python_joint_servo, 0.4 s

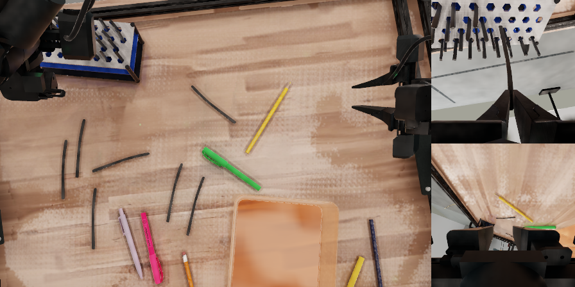R joints -52 34 17 -26 -27 -48, 124 -268 117, 24 75 -61, -94 3 -34, 30. L joints 41 89 76 -55 -33 141, 276 226 212, 64 5 -77, 11 98 16, 3. Camera 5 -8 699, 11 -1 -99, -11 -99 0
right.servo_j([-0.904, 0.593, 0.294, -0.446, -0.474, -0.837])
right.gripper.move(0.030)
left.servo_j([0.713, 1.547, 1.328, -0.954, -0.579, 2.455])
left.gripper.move(0.003)

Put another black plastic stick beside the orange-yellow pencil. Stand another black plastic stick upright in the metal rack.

left.servo_j([0.720, 1.534, 1.276, -0.898, -0.563, 2.456])
left.gripper.move(0.000)
